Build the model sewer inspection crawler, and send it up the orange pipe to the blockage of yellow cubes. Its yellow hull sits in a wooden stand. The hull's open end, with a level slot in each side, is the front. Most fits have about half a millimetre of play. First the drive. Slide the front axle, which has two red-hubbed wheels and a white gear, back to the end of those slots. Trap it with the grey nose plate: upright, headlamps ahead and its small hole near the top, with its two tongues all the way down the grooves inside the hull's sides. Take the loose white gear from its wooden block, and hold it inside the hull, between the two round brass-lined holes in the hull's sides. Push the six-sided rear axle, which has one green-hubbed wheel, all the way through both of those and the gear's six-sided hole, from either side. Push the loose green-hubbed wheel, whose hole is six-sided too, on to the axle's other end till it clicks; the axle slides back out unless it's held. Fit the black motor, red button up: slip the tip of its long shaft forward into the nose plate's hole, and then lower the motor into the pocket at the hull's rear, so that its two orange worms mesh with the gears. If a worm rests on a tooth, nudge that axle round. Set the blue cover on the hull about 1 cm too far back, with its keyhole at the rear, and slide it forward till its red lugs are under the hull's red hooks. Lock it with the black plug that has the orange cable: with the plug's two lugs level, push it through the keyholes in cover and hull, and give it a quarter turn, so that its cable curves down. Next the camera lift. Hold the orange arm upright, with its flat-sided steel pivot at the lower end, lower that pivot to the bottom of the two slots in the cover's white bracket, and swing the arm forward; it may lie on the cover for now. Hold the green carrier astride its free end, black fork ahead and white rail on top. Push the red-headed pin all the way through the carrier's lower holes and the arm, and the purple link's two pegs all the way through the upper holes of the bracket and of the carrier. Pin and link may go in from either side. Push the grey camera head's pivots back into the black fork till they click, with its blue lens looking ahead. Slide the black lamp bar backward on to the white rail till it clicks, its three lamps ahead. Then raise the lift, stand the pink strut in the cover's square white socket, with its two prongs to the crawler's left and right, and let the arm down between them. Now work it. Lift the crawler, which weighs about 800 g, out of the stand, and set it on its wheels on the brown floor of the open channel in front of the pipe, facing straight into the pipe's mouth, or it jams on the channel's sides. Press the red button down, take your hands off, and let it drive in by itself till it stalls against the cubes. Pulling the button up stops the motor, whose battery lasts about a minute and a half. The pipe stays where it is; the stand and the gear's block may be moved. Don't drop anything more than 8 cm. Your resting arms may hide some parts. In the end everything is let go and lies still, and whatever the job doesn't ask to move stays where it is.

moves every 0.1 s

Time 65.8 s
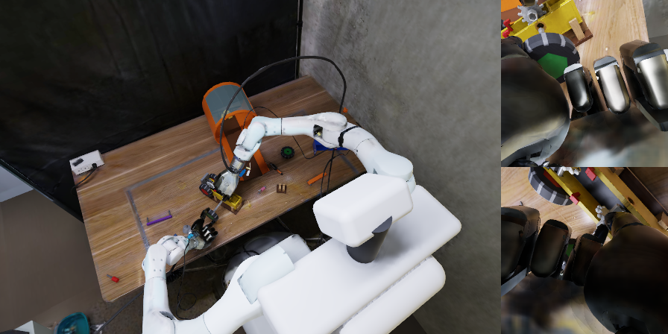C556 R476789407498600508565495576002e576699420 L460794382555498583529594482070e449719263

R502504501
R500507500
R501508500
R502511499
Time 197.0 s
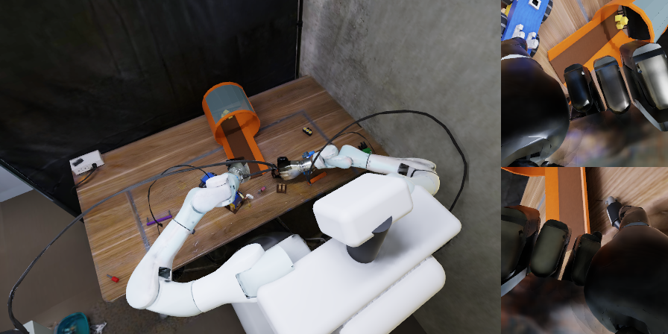C556 R535803451464575556585501553035e653724388 L483749403448576538558499581060e436707289

R494510509
R495507506
R495505505500500501495
R496505504499500501495
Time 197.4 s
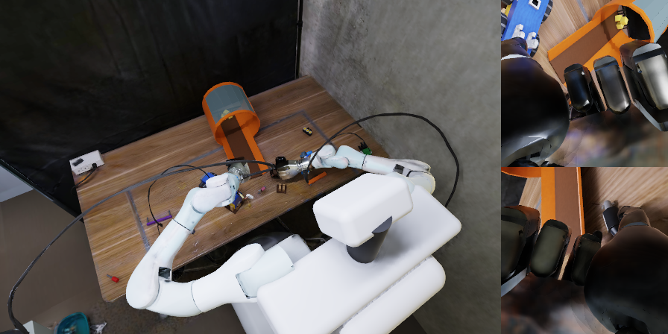C556 R533806453464574556585502553031e650727389 L483749403448576538558499581060e436707289

R497506505
R497506505
R497506504
R497504503
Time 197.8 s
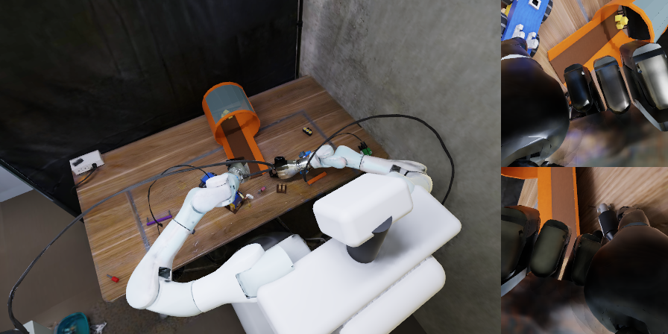C556 R532808455464575556585502553030e648729389 L483749403448576538558499581060e436707289

R498502501500500500471
R499500501500500500471
R500500500500500500485
R500500500500500500485
R500500500500500500485
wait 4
R499482498500498500490 L499514487500506501500
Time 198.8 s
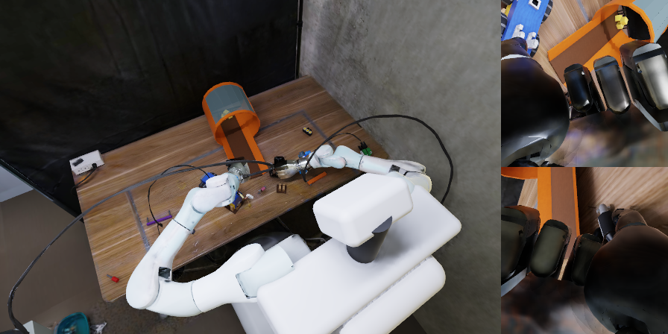C556 R532808455463575555585502553018e648728390 L483750402448576540560499580060e436705287

R498463496500496500490 L498529475501513501500
R493454488501485500490 L497546461500517502500
R488456479501475500490 L498553455500519502500e510462449
R487467476501472499490 L500547459499516501500e513482461
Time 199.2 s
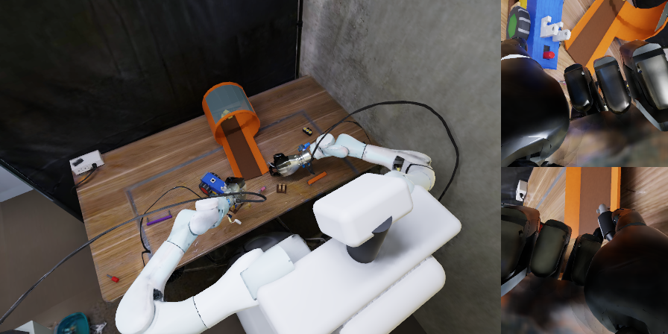C556 R529795448453575546573503569018e650722394 L481762392456572553575498566060e437695271

R484473475501471500490 L501538466499512501500
R485482480501477500490 L500533471500511501500
R485485484501483501490e486485523 L500534470500512501500e515512475
R486488483500485501490e487468530 L501533471499511500500e516522475
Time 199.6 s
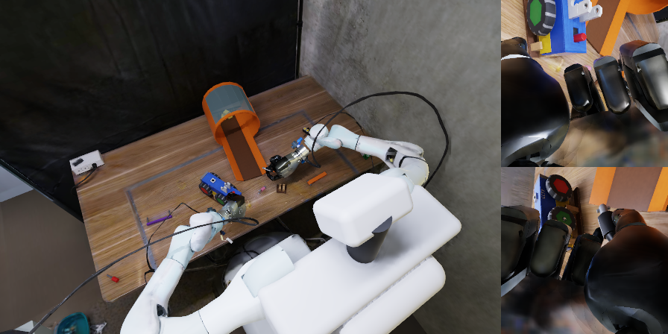C556 R523787437440575528546503589018e644719402 L480774382463570561586500552060e442695262

R491490484501485499490 L501529474498508499500
R485490473502482499490 L500523480500508500500
R476488457501479499490 L499522481501509500500e514519483
R470495446500488499490 L500526477501510500500e515521482
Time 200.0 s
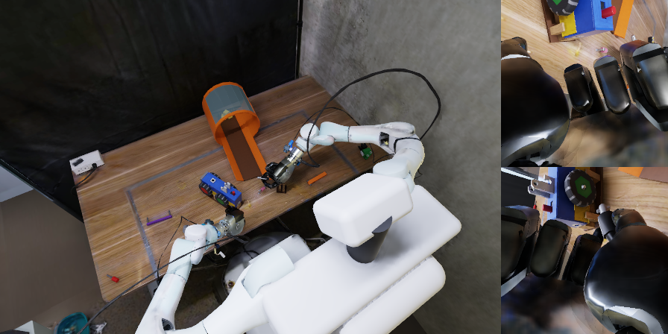C556 R517786424436576513525504597018e637705414 L480784373471570566592501539060e447702255

R467500441501498499490 L500529476500510500500
R471511438499510500490 L501519484500506499500
R476520439498518500490 L501508493e510515493
R483527445497519499490e498521492 L502501499e511519493
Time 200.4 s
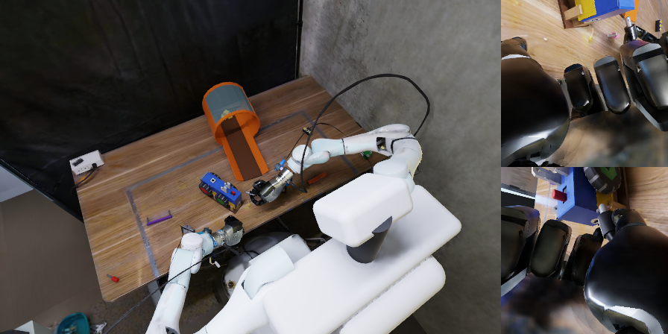C556 R503790403439575526541502591018e634708414 L479792367477570568595501531060e451707250

R486528450496517499490e492525492 L503498502
R485523468497512499490 L502498501
R483518480498508500490
R489509492499504500490 Le506510498
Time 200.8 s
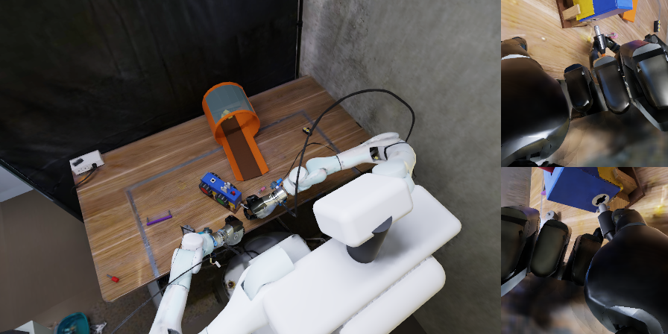C556 R497798394444576534555504583018e630716412 L480792367477569568595500531060e452709250

R496504495 Le506510498
L501498502
L500500501
hold
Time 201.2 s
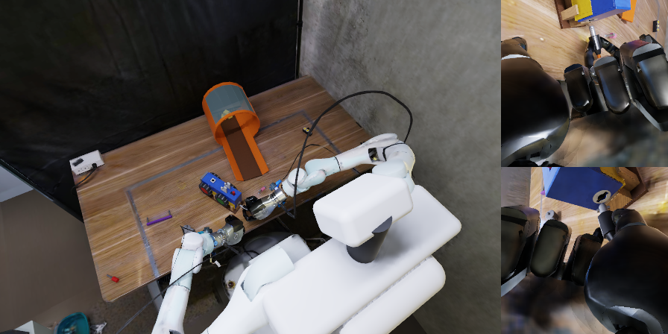C556 R496798393445576533556504583018e629717412 L480791367477569569595500531060e453711249

hold
hold
hold
hold
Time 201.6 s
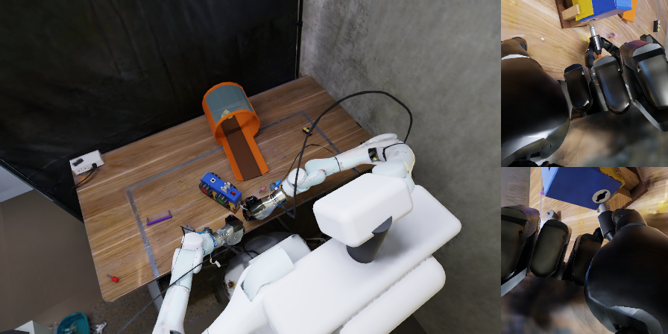C556 R496798393445576533556504583018e629717412 L480792367477569568595500531060e453711249

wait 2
R500500500510505498490 L496501497
R500501500520510496490 L493503495
R499498489522505491490 L488504493
R499498485521500486490 L486505492
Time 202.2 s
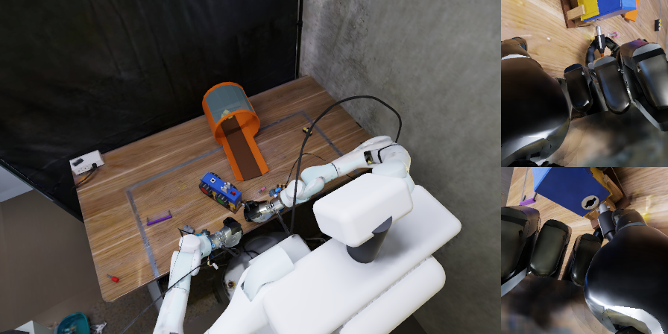C556 R498800395458570558563476574018e622721412 L477793365478569569595500531060e454711248

R494494491523498484490 L487505492
R491492494524497485490 L489504494
R489492493521497487490 L493502496
R490494495518498488490 L495501498
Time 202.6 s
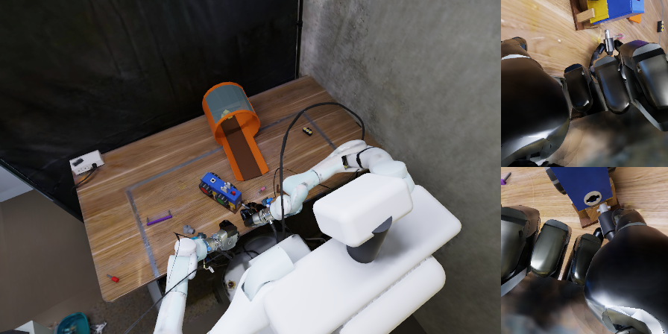C556 R498799394472556578552441561018e601726411 L474794363478569568595500531060e455710246

R491496495512499492490 L498500500
R493498495507499496490
R497500498504500498490e486497500
Re492494503
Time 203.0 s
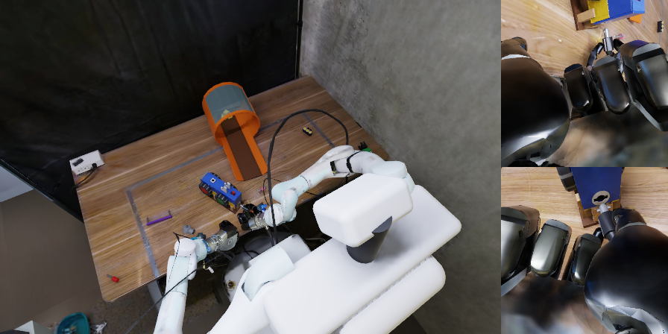C556 R496799393475551582548432556018e591729408 L474794363478569568595500531060e455710246

R499499501
R499499502
hold
hold
R498499502
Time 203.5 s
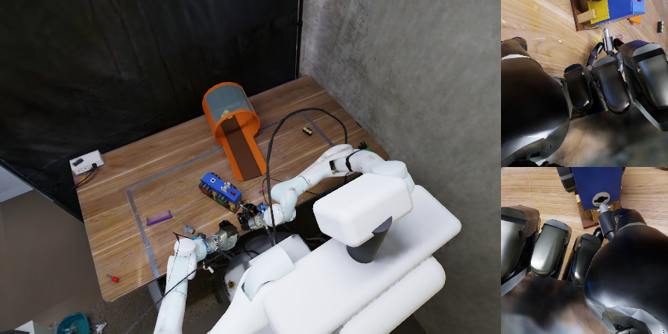C556 R496799393475550583548432555018e590728409 L474794363478569568595500531060e455710246

R496498504
R495498504
R495498504e494487508
R495498503e493486509
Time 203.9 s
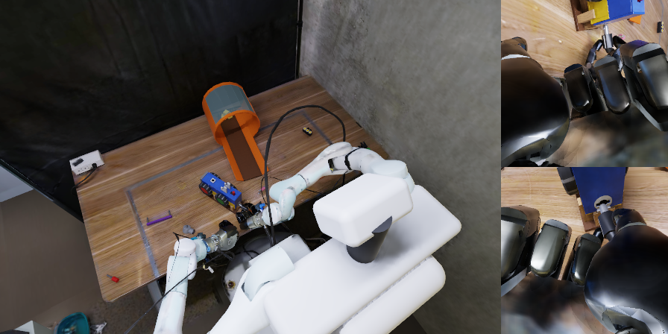C556 R494798394475550583548432556018e589726410 L474794363477569568595500531060e455710246

R496498505
R497499504
R497501502
R496501503
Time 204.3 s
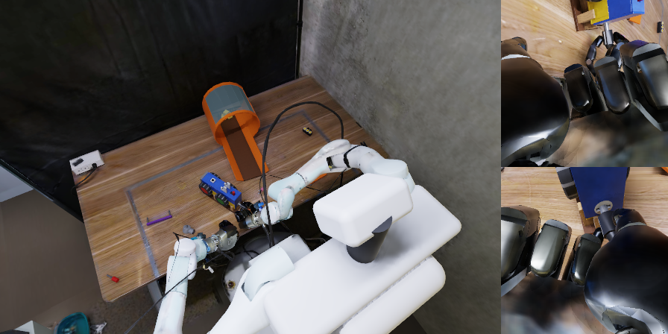C556 R493798395475550583548432555018e587724411 L474794363477569568595500531060e455710246

R496500503e496491505
R497500503e496490506
R497500502
R497500502
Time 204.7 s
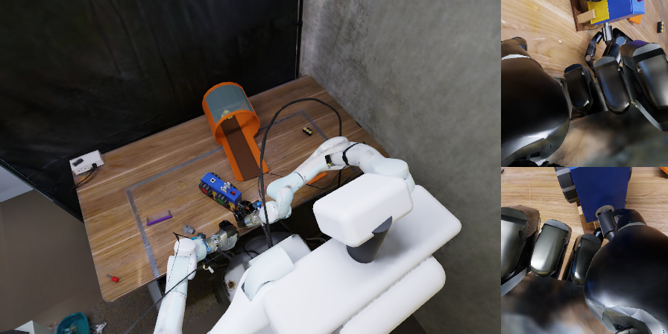C556 R492798396475550583548432555018e586722412 L474794363477569568595500531060e455710246

R497500502
R497500502
R496500503
R497500502
